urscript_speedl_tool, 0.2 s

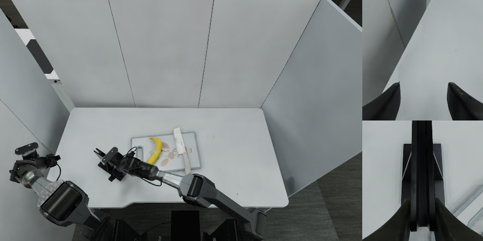R -280 940 393, -49 80 34, 54 -3 84, 20. L -562 859 376, -23 83 51, 90 -1 43, 49. Camera 1050, 1 82 57, 100 -2 0

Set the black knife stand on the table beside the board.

speedl(in_tool([-0.012, -0.003, 0.026, 0.03, 0.01, 0.00]), a=5) # right
rq_move(255) # right
speedl(in_tool([0.000, 0.000, 0.000, 0.00, 0.00, 0.00]), a=5) # left
rq_move(128) # left
